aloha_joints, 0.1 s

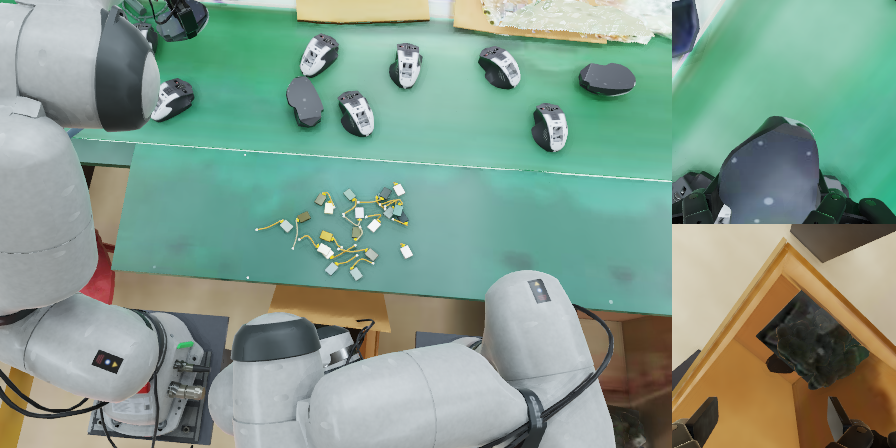R joints 105 71 -12 -131 -17 196 -15, 15 20 -284, 12 -7 -99, 76 65 4, 89. L joints -17 35 23 -96 -16 127 64, 679 338 127, 0 0 -100, -79 -61 0, 73. Camera -28 -47 975, 31 2 -95, 8 -100 0
[-0.292, 0.612, 0.400, -1.667, -0.275, 2.223, 1.111, 0.81, 1.827, 1.246, -0.202, -2.279, -0.292, 3.429, -0.260, 1.00]

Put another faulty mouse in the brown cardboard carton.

[-0.292, 0.612, 0.400, -1.667, -0.275, 2.223, 1.111, 0.50, 1.762, 0.824, -0.182, -2.556, -0.443, 3.238, -0.374, 1.00]
